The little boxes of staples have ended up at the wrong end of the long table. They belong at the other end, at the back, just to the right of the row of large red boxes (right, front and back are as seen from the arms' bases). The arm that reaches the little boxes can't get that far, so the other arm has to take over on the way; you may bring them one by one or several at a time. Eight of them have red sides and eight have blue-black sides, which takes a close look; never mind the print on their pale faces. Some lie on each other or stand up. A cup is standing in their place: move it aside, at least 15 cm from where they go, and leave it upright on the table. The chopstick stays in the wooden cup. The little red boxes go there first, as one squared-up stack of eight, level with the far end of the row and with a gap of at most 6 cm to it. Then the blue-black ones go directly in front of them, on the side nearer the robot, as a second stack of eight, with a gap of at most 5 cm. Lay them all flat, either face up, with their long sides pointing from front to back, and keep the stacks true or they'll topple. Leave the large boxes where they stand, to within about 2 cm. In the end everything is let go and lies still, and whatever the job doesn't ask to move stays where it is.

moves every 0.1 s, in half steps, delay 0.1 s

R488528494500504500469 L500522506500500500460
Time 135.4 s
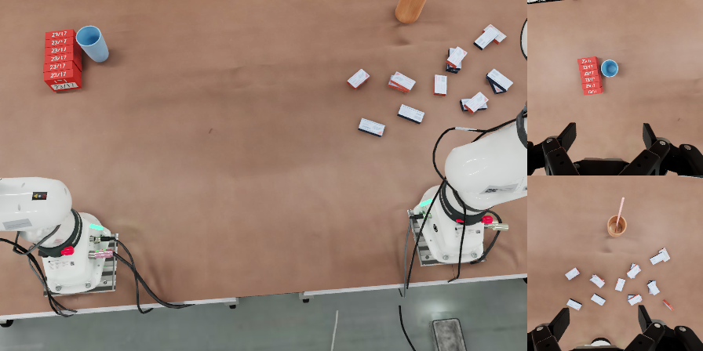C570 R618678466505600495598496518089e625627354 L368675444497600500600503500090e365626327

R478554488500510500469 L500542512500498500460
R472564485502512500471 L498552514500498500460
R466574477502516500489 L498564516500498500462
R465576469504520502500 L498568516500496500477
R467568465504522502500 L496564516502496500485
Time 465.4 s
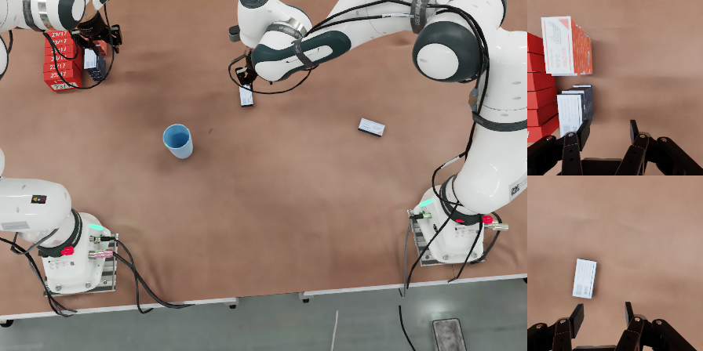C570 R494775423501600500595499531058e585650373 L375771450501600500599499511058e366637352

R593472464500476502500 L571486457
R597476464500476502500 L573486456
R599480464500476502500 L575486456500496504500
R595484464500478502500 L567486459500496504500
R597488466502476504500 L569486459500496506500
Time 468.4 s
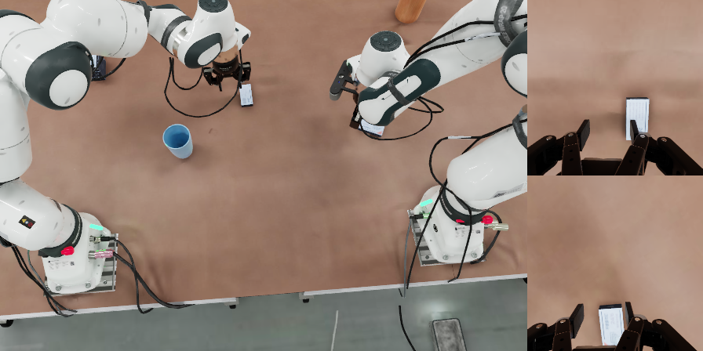C570 R570787400500600497541503591058e613628351 L472785426503600498599497511058e399651359

R558500489508492502500 L524514508504496508500
R556500489508492500500 L520510510504498508500
R554500491506492500500 L518510508504498508500
R552498493506494500500 L514508508504498508500
R548498495506494500500 L510508508504496508500
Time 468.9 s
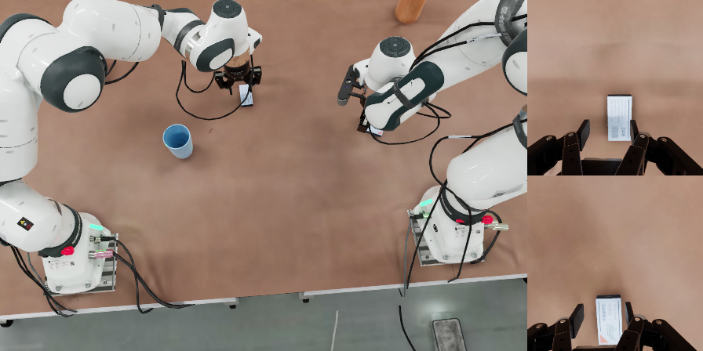C570 R574789398500600497538503593058e613628351 L479788425503600498599497511058e403655360

R546496495506494500500 L506506508504496508500
R542500493506496500500 L502508510504496508500
R540504493506496500500 L498510510504498508500
R540506493506496500500 L494512510504498508500
R538506495506496498500 L492508512506498508500
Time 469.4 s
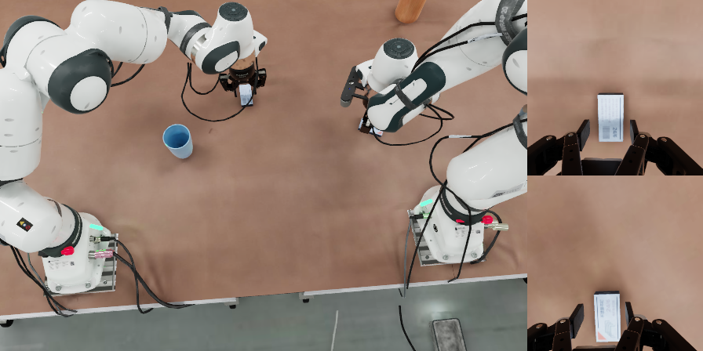C570 R576790398499600498536502593058e613628351 L482790424503600497599497512058e405658361

R536504495 L490504512506496508500
R532504495 L490498512506496508500
R528502493 L490496512506496506500
R528502491 L490496512506498506500
R528502491 L490496512506498506500
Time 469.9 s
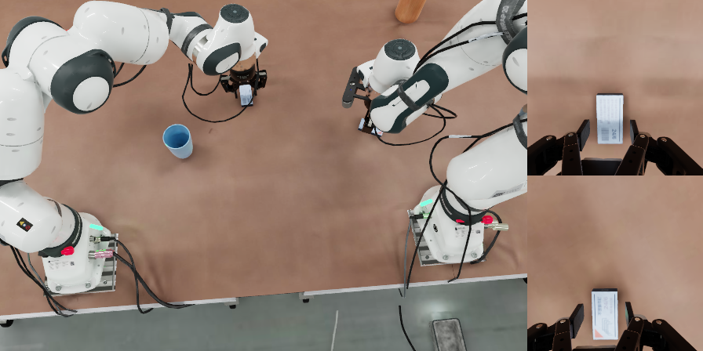C570 R577790398500600499535501594058e614628351 L483791424503600497599498512058e406659361

R524502494 L490496510504498506500
R518500496 L494496506
R510496498 L494498504
R504494502
R500492502
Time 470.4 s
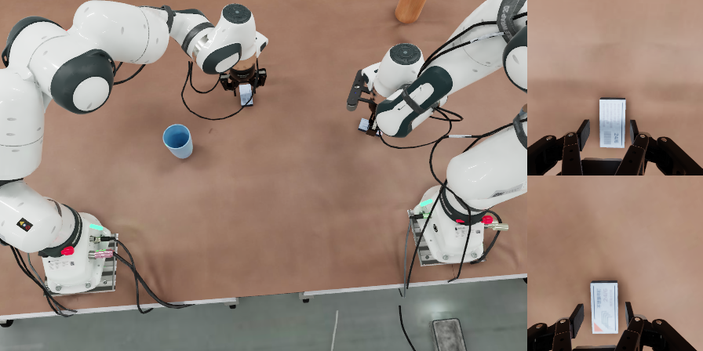C570 R581792397500600499535500594058e614628351 L482791426500600500599500513058e406659361

R500492504
R500492502
R502494500
hold
hold
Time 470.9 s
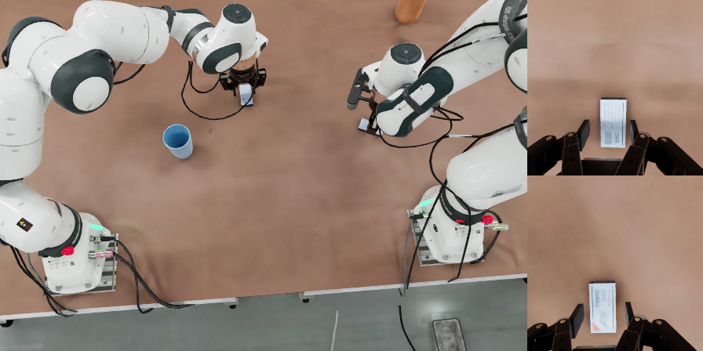C570 R581791398500600501535499594058e615627350 L481791426500600500599500513058e406659361

hold
hold
hold
hold
hold
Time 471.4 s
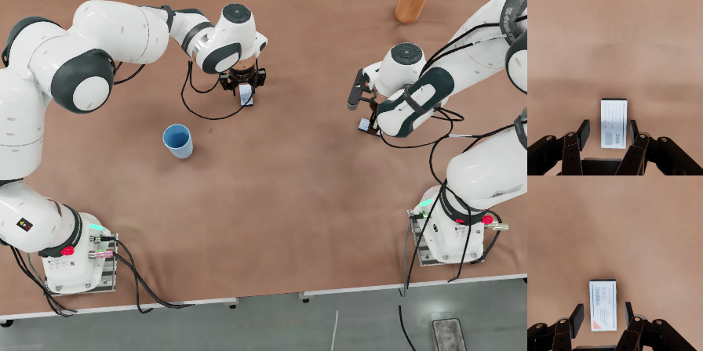C570 R581791397500600501535499594058e615627350 L481791426500600500599500513058e406659361

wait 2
R498510498 L506510496
R500518494500502502500 L510520496
R500524494 L510524496
R500528494 L510526498
R498528498 L508520500
R496528498 L510510502
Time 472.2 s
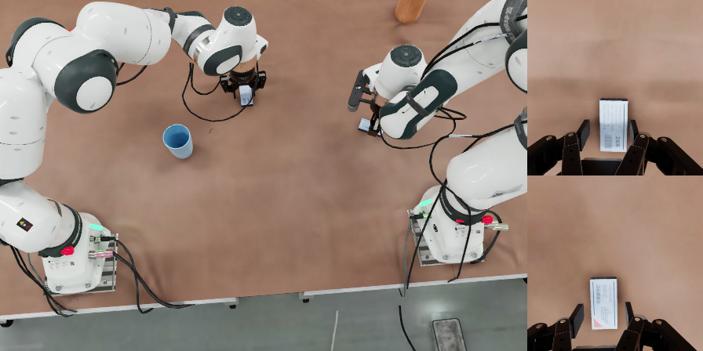C570 R582791397501600501535498594058e615627350 L481794425499600499599501513058e406660362

R492526496 L510504502
R490524496 L510500502
R490522496 L508498502
R490520498 L508500500
R490518498 L506500500
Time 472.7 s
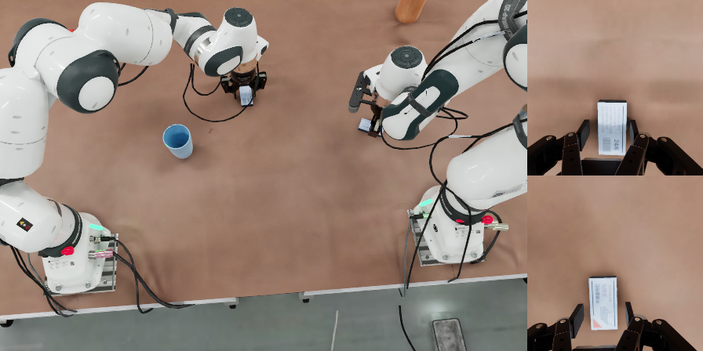C570 R582792397501600501536499593058e615628352 L482795425499600499599501513058e407661363

R490518498 L504500498
R492518498
R494514500
R494508502
R494502506498500500460 L496502500500500500460
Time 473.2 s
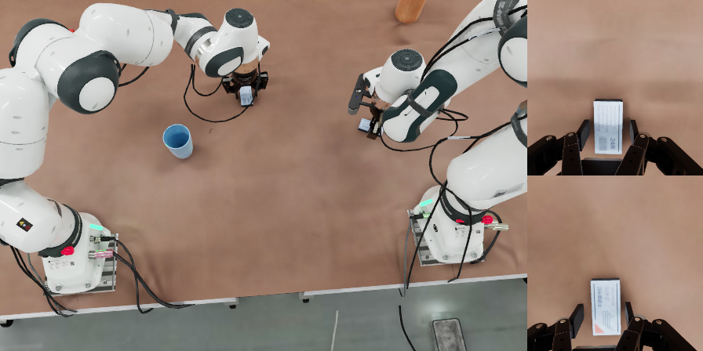C570 R582795396500600500536500593058e614629355 L483795425500600499599500513058e407661363

R494496508500500500460 L496500500500500500460
R496496506500500498460 L496500500500502500460
R500496502500500498462 L494500500500502500460
R502498498498500498465 L494500500500502500466
R504498498498500498465 L494500500500502500466
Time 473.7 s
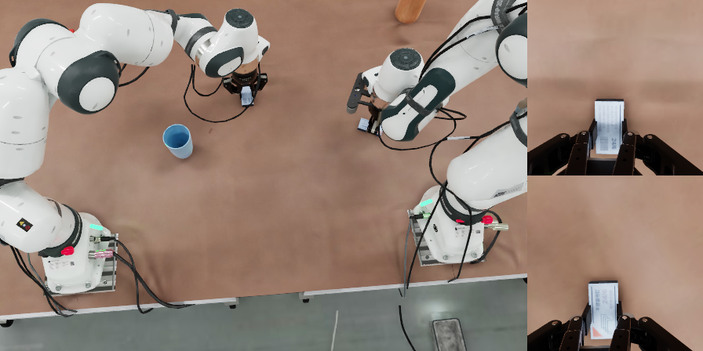C570 R581795397499600500536500593035e614629356 L483795425500600499599500513035e407661363

R502498498500500498466 L496500500500502500466
L496500500
L496500500
L496500500
L496500500
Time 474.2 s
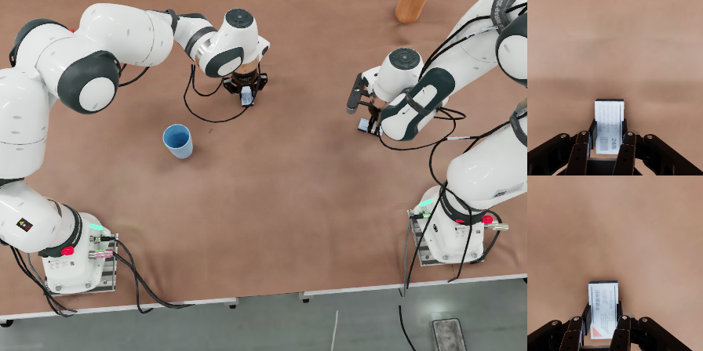C570 R581795397500600500536500593035e614629356 L483795425500600499599500513035e407661362

R498476502 L490478500
R494456502 L484454502
R464426511500510500490 L450422507
R440402521502520500490 L420394510
R419392530504526500490 L390380510
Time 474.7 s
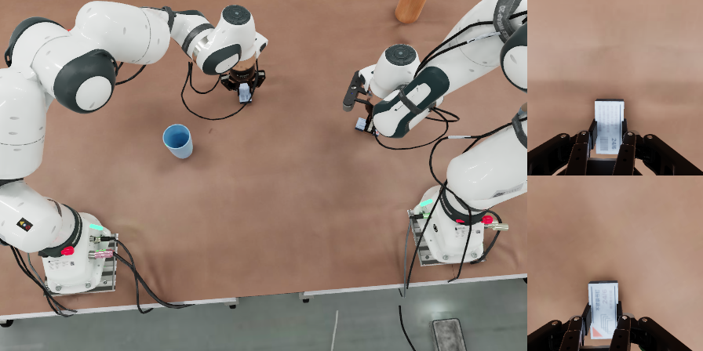C570 R577791396501600498539502592035e613628351 L480791428500600501599500512035e405658361

R405392532504530502490 L374378505
R405414526504532502490 L380398496
R408436520502530504490 L398418486494498498490
R420456514500526504490 L420440480492498496490
R422470516498524504490 L430456479492498496490
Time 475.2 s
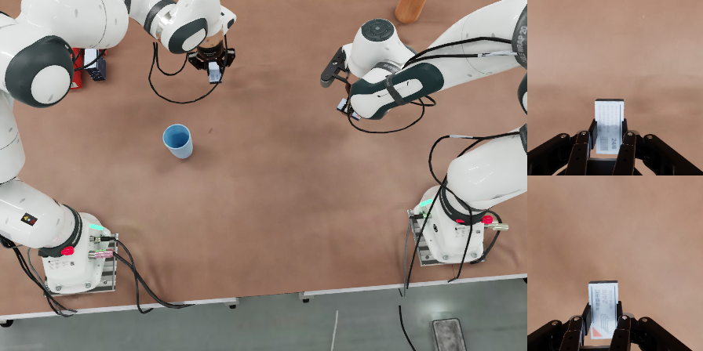C570 R560774402501600501555498584035e614625339 L457774434498600503599501511035e392645356

R418478518496522502490 L430462485492498496490
R418486518496520502490 L432466489492498496490
R410496520496520502490 L428470493492498494490
R406506522494522502490 L422472496494498494490
R408510520494520502490 L426474498494498494490
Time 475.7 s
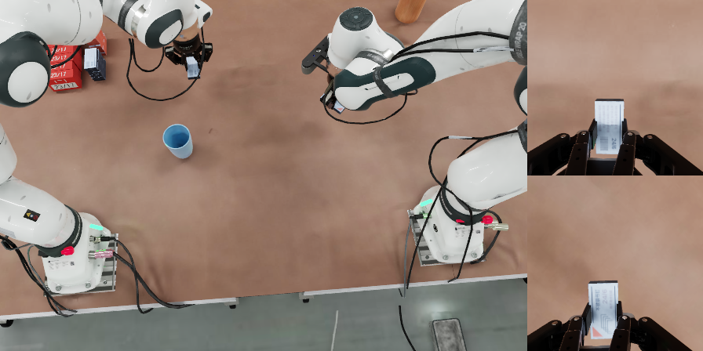C570 R547768405501600503566497575035e612626342 L441770436497600502599502511035e385640352

R404516522494520502490 L426476500496498494490
R400518522494522502490 L428478501496498494490
R404520520494520502490 L434480501496498492490
R402522522494520502490 L432482501496498492490
R402526524494520502490 L428484503498498492490
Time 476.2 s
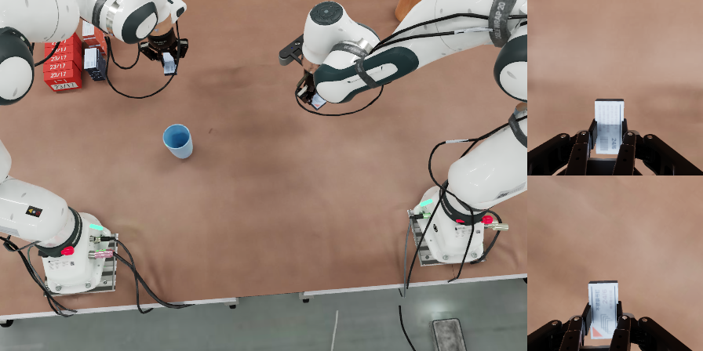C570 R531768408501600502576498565035e607630353 L424769438497600501599503511035e379637350

R408526524496520502490 L432484505498498492490
R407530526496520502490 L432482505498498492490
R407534526496522502490 L430482507498498492490
R410534524496520502490 L436482507498498492490
R408538524496520502490 L434482507498498492490
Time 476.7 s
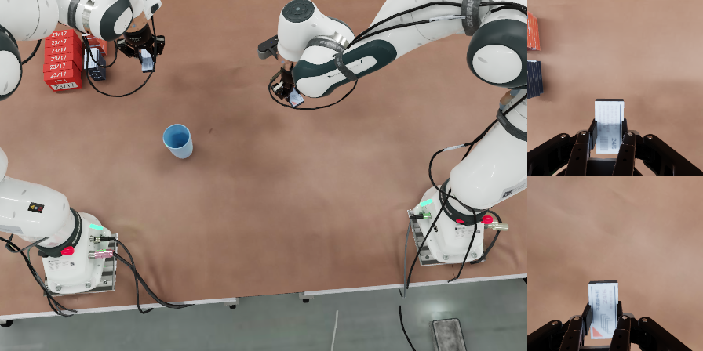C570 R516771412500600502584499554035e600636363 L407769441497600500599503512035e375635349

R406540524496520500490 L432482509500498492490
R410540524496520500490 L436482509500498492490
R406542524496520500490 L434482509500498492490
R405544526496520502490 L432482509498498492490
R409544526498520502490 L436484511498498492490
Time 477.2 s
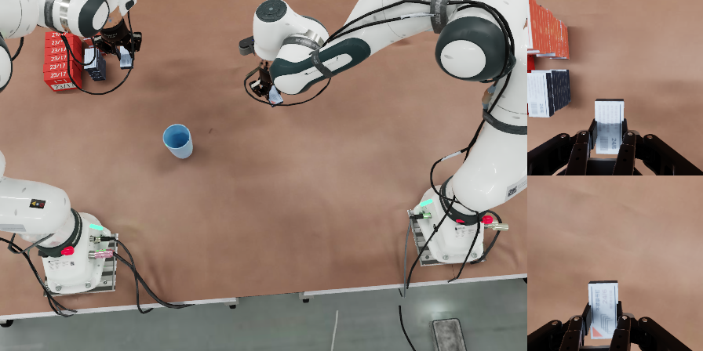C570 R502775415501600501591499541035e591644370 L390769444497600500599503512035e370635348

R409546526498520500490 L434484511500498492490
R407546526498520500490 L432484513500498492490
R408544524498520500490 L438484515500498492490
R404546524498520502490 L436484517500498492490
R405546526498520502490 L434484519500498492490
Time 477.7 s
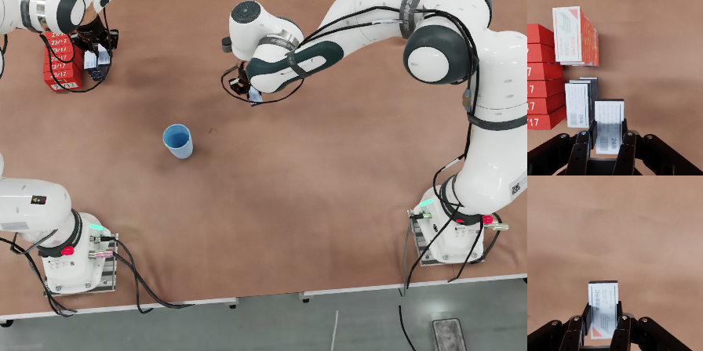C570 R487781419501600501596499529035e581655374 L373769446497600500599503512035e366635349

R408546524498520502490 L438484523500498492490
R414546524498518500490 L458488523500498492490
R424544520498516500490 L478492522500498492490
R432540517498514502490 L496496522500498492490
R442536515498510502490 L506498524500498492490
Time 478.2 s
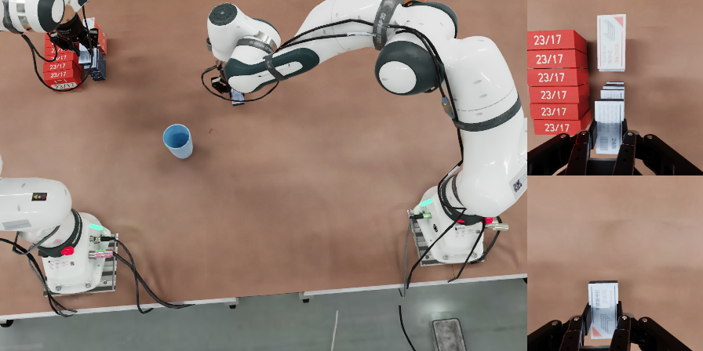C570 R474786422501600501599499517035e572667376 L359769447496600500599504512035e363635349

R456530511496508502490 L510498524500500492490
R468526509496504502490 L512506524500500492490
R476524504 L512512524500498492490
R480524502 L512516524500498492490
R484524500 L512518524500498492490
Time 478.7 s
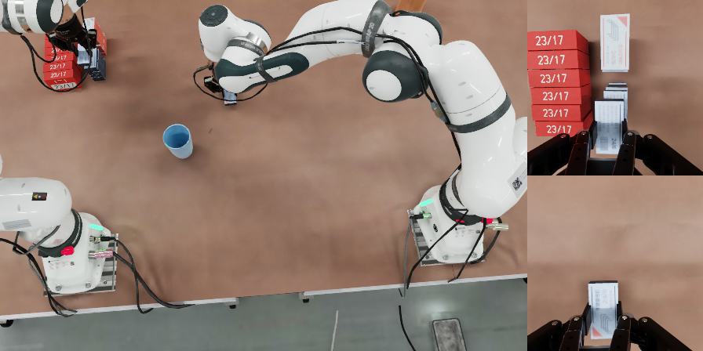C570 R469789424501600501599499513035e568675377 L358770447496600500599504512035e363635349

R484524498 L514518524500498492490
R484524498 L514516522500498492490
R486520498 L514510522500498492490
R486518498 L514504522500498492490
R488516498 L514500522500498492490
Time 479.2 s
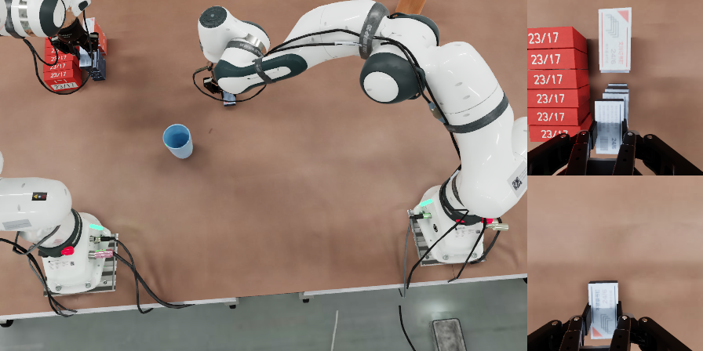C570 R468791424501600501599499513035e567676377 L358773447496600500599504512035e363636352

R488514498 L514496522500498492490
R490514496 L512496520500498494490
R490514496 L508498514
R490514496 L506500506
R492510498 L506502498
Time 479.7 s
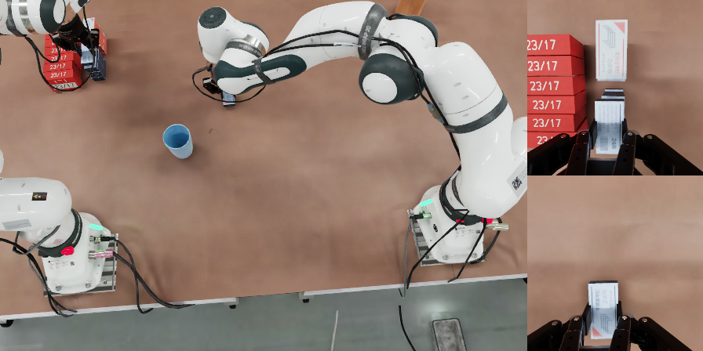C570 R468792424501600501599499513035e567677377 L359773450499600501599501513035e363637353

R494504498 L504500496
R496500498 L504498496
R498496496 L502498496
R500496496
R502498498
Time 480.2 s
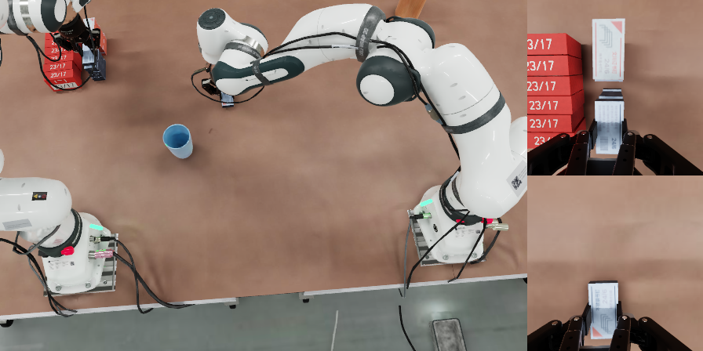C570 R466793424500600500599500512035e566679377 L360773450500600500599500513035e362638354

R504498498
R504498498
R504498498
R504498498
R504498498
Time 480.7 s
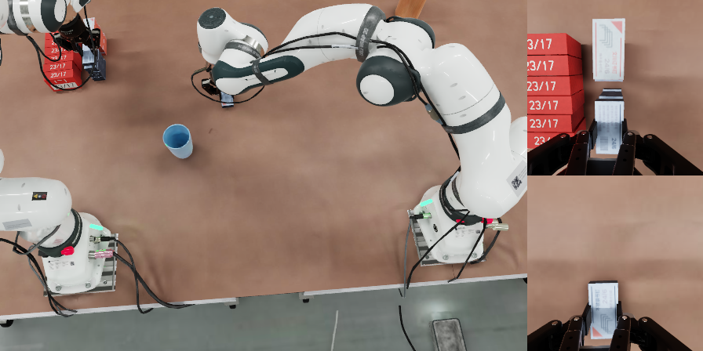C570 R466793424500600500599500513035e566679377 L360773450500600500599500513035e362638354

R504498498
R504498498
R504498498
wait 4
R502502498 L500500496
R502506498 L500504496
R502506498 L500504496
R502506500 L500504496
R502506500500500500524 L500504496500500500524
R500504500500500500524 L500504498500500500524
R500504500500500500524 L500504498500500500524
R500504500500500500515 L500502500500500500518
L500502500500500500505
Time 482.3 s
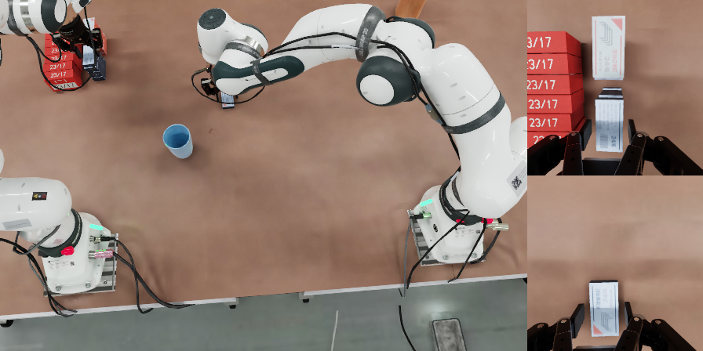C570 R467794424500600500599500513058e566679377 L360774449500600499599500513056e362637353

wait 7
R498482500 L500480502
R500460500 L502458500
R512442502 L512452498
R526428501 L522452494
R548426501 L548466485
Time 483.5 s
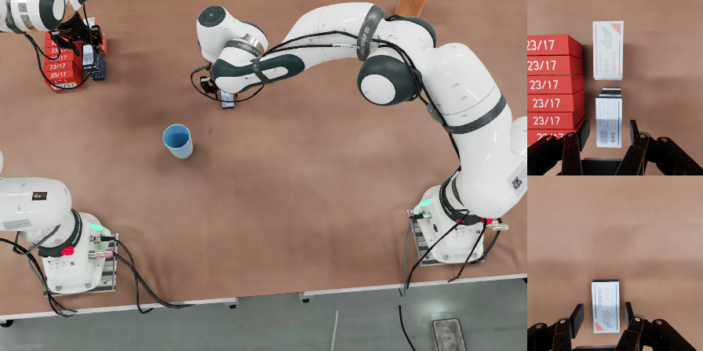C570 R466790424500600500599500513058e567677377 L360770450500600500599500513058e363636352

R568428501 L572480479
R574438500 L579490474
R578442498 L587494472
R578442496 L589494470
R570446493 L581494472
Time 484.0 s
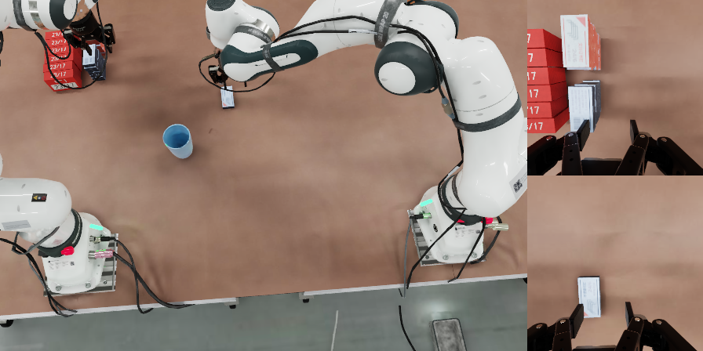C570 R474780426501600500599499512058e572666376 L372767448501600500599499512058e365635349

R568444493 L581494472
R568444493 L583494474
R564446493 L578494476
R566446493 L580498478
R566446493 L582500478
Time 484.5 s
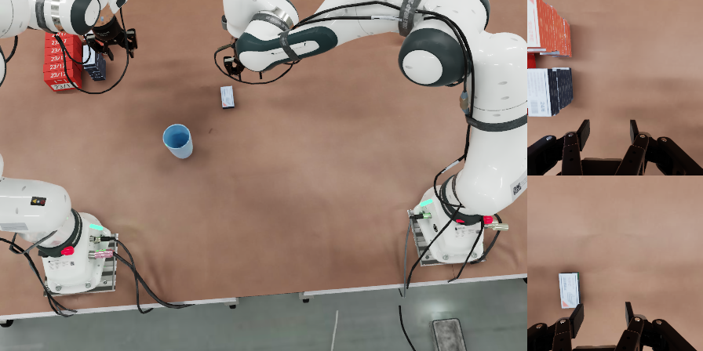C570 R486771427502600500599498512058e580655374 L389767443502600499599498512058e369634347

R562450493 L576502480
R560462493 L578506480
R560472493 L580510482
R554482493 L576512484504498504500
R558488495 L578518486504500506500
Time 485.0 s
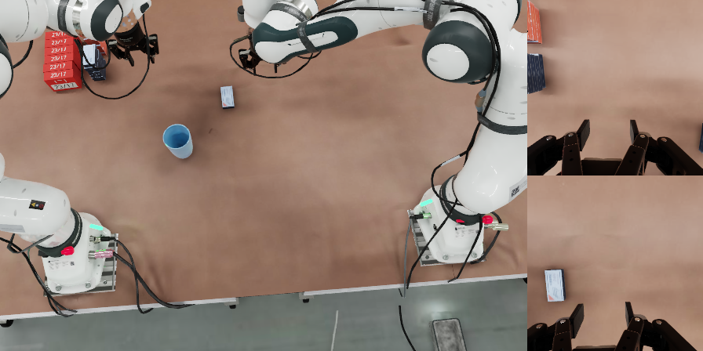C570 R499764428502600499599498512058e589646370 L407767438502600498599498513058e373634346

R562490497 L580524488504500506500
R562490497 L576528490502500506500
R564488497 L578534492502500506500
R566488497 L580538496502500506500
R562486497 L576538502504498506500
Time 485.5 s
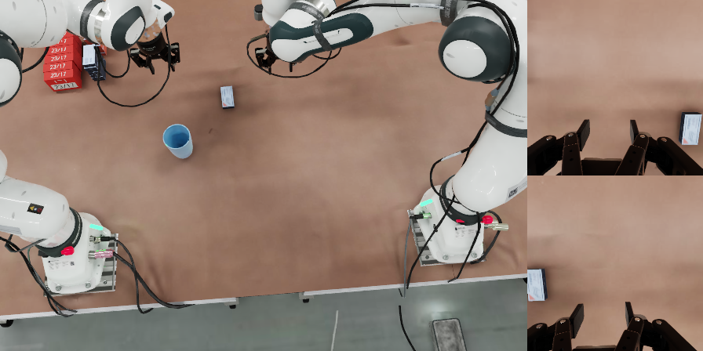C570 R510764429502600499599498512058e595641368 L422770432503600498599498512058e377635347

R564486497 L582540506504498506500
R566486497 L586540506504500506500
R562488497 L584540508502500506500
R564488499 L586540508
R566488499 L588542508
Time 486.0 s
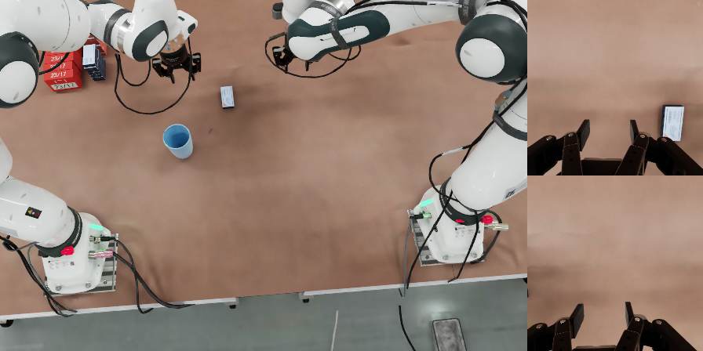C570 R521764429502600498599499512058e600637365 L435775428502600498599498513058e382637350

R562488501 L584540510504500504500
R566488501 L588542508504500504500
R568488503 L590544506504500506500
R564488503 L586542508504498506500
R566488503 L584544508504498506500
